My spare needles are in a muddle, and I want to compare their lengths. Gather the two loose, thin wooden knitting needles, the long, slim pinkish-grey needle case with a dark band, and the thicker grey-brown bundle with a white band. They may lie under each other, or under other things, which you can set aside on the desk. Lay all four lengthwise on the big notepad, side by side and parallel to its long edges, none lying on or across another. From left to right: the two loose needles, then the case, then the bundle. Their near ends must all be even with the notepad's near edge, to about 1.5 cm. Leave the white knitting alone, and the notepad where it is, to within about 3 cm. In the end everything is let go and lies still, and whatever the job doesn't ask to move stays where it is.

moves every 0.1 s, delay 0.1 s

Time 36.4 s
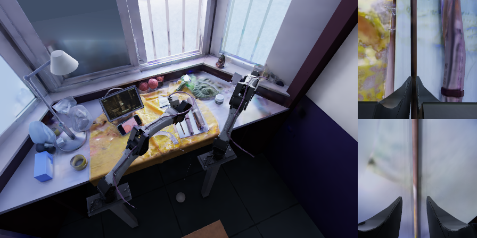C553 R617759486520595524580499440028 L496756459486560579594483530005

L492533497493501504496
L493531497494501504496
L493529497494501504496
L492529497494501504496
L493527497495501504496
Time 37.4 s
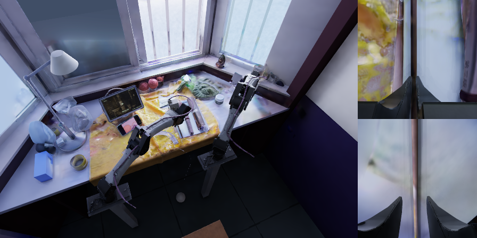C553 R617759486520595524580498440028 L493765458484564575595489530005

hold
hold
hold
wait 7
R501506501 L500499500500500499518
R503512502 L500499500500500499518
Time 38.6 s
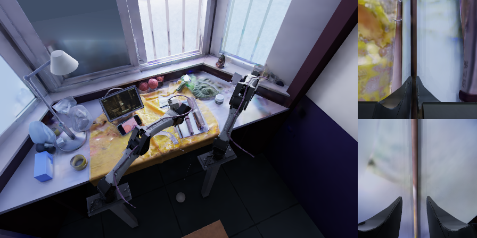C553 R617759486520595524580498440028 L494765458485564575595489529007

R505522505 L500491500502499499514
R505530507 L500482502503499499500
R503529505 L501467504505499497500
R501524501 L503452507507499495500
R499515499 L501443504507499495500
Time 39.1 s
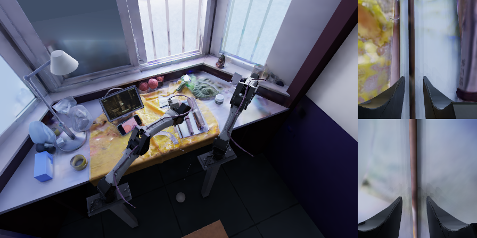C553 R620767489520595524580498440028 L494763458486565575595487528022

R498509498 L498437500506499496500
R498507497 L489441487503499497500
R498506497 L484440480504499496500
R497507497 L474446465501499497500
R498507497 L468454457498499498500
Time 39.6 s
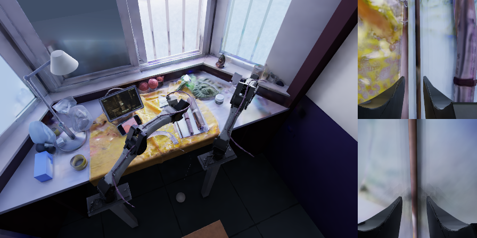C553 R620768490520595524580498440028 L491752454486566574595488528022

R497507496 L469466455497499499519
R497505496 L472474456496499499519
R498504497499500501472 L478480465497499499530
R498503498499500501472 L485482472499499498520
R498503498499500501488 L492483482501499498511
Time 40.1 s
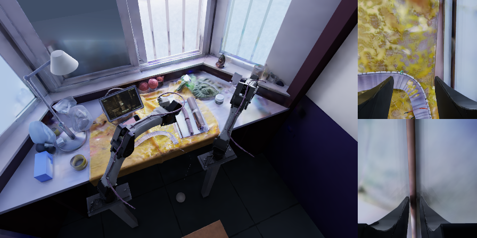C553 R620769489521595524579498439009 L479745439485571569596492529054

R497502499499500501494 L495484488502499498500
R499493502501499500494 L497484491502499498500
R501484506503499499494 L497484491502499498500
R498474502504499499494 L497483492503498498500
R495464499504500499494 L498483492503498498500
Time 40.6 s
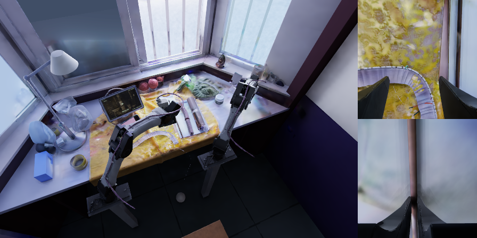C553 R620769489521595524579497439006 L478745437485572568595493529060

R487462487505500499494 L497484495503498498500
R480462479506499498494 L499489497
R481465480506499498494 L499496498
R485470488507500497494 L499502498
R491477497506500498494 L499503499
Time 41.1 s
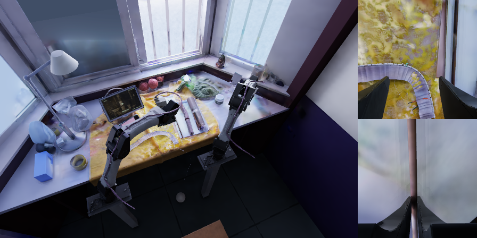C553 R615764480521595523579497439006 L477740436486571569595489530060

R494480501505500498494
R498481505505500498494
R498480505505500498494
R498480506505500498494
R498480506505500498494
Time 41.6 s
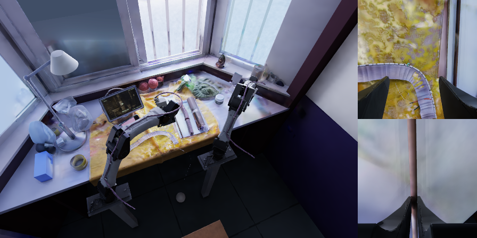C553 R614763478521595523579497439006 L477741436485571569595490531060

R498482505505500498494
R498488504503499499494
R498495503
R498500502
hold
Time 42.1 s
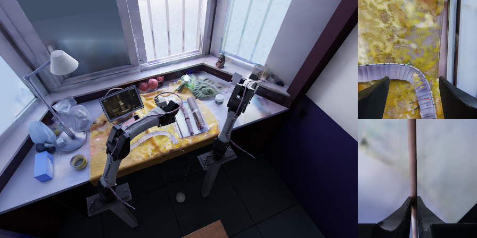C553 R614758479523594527579498439006 L477741436485571569595490531060

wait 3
R492498499499498501494
R484495497498496501494
R465489493498492502494
R450484489498489501494
R434482484499485501494
R426486482500483500494
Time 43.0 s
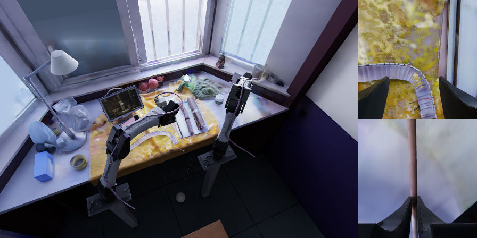C553 R601755477518595526585498447006 L477741436485571569595490531060

R421491480500483500494
R421495480500483500494
R422497481500483500494
R423498481500484500494
R425500481500484499494
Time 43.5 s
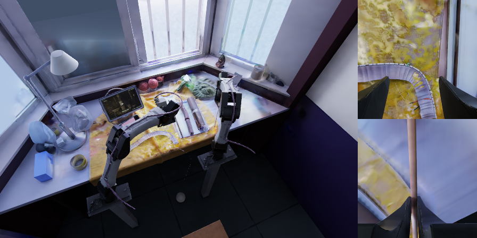C553 R566749473508594533597500476006 L477741436485571569595490531060

R426501482499485499494
R427503482499485499494
R427503483500485498494
R428503486501485498494
R429503489501486498494
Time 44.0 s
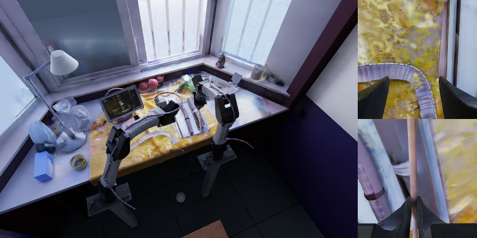C553 R530748465497594534600501506006 L477741436485571569595490531060

R434507495501488498494
R437511497501489498494
R453515502501492498494
R464518506501495498494
R481523512
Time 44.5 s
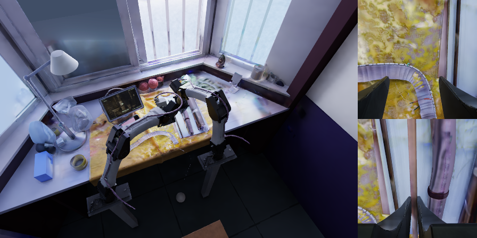C553 R503751461490594533596500528006 L477741436485571569595490531060

R491528514502500499494
R498530513
R504533507500501497494
R509535502497501495494
R510532501497501494494
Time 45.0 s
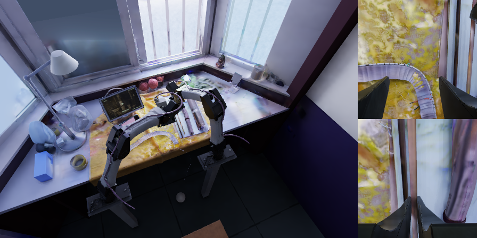C553 R497758465486592536595502530006 L477741436485571569595490531060

R509524501498501495494
R509519500498501496494
R509517500498501496494
R509516500498501496494
R509516500498501496494
R509516500498501496494
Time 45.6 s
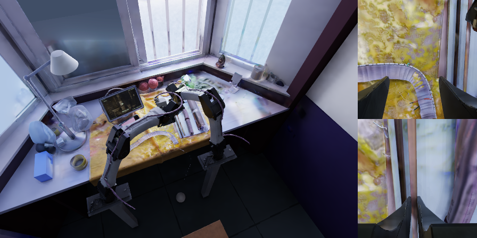C553 R497761465487593535595502530006 L477741436485571569595490531060

R509514500499501496494
R507508501
R504502502
R502500502
hold
